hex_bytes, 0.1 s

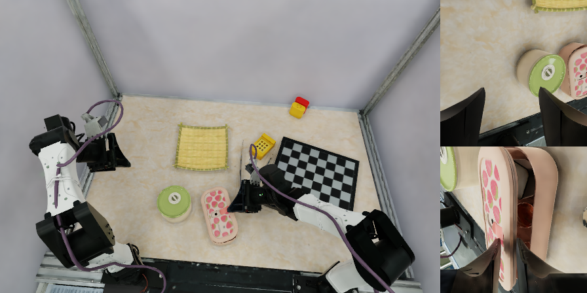R 61 863 294, -77 61 19, 64 75 18, 16. L -305 744 394, 45 78 44, 88 -48 -6, 61. Camera 943, 2 85 53, 100 -2 0

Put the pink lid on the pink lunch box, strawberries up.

7FF7EF80E800800800FFF8008008008008008004F4
